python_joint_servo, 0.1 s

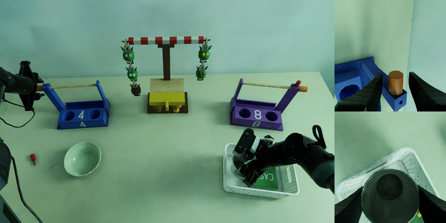R joints 0 84 -43 23 46 -72, 270 -242 106, 23 28 -93, 82 -57 3, 74. L joints 21 124 -108 -14 47 -67, 536 462 162, 57 3 -82, 82 5 57, 42. Camera 16 -12 766, 56 1 -83, 0 -100 -2
right.servo_j([-0.001, 1.467, -0.754, 0.410, 0.795, -1.255])
right.gripper.move(0.074)
left.servo_j([0.367, 2.160, -1.887, -0.236, 0.813, -1.170])
left.gripper.move(0.042)

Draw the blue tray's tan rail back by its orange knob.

right.servo_j([0.003, 1.515, -0.709, 0.443, 0.693, -1.300])
right.gripper.move(0.052)
left.servo_j([0.367, 2.156, -1.884, -0.223, 0.809, -1.170])
